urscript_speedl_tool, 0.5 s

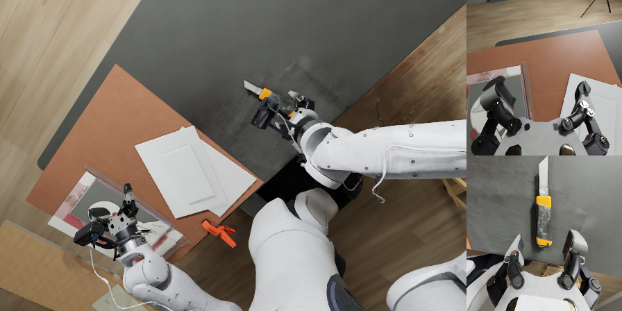R 141 688 -197, -23 97 11, 46 0 89, 81. L -357 633 -434, -50 57 65, 79 0 61, 120. Camera 752, 0 90 -44, 100 0 0

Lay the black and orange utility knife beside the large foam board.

speedl(in_tool([-0.002, -0.004, 0.031, -0.01, 0.00, 0.01]), a=5) # right
rq_move(99) # right
speedl(in_tool([0.000, 0.000, 0.000, 0.00, 0.00, 0.00]), a=5) # left
rq_move(0) # left
